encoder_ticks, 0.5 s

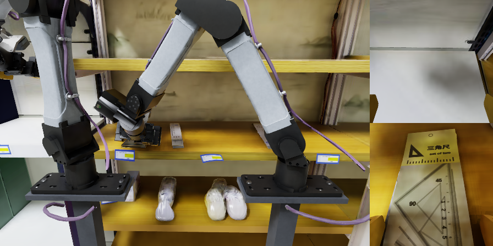R joints 73 121 67 -6 49 61, 249 153 17, 82 9 -57, 3 -99 -11, 84. L joints 65 89 74 -42 49 48, 270 510 218, 84 0 -55, 1 -100 1, 93. Camera -414 -8 282, 95 2 -31, 2 -100 0
2873,3427,2813,1974,2602,2741,84,2786,3063,2891,1573,2604,2597,93

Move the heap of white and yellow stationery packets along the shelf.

2869,3419,2802,1959,2566,2741,68,2786,3063,2891,1573,2604,2597,93
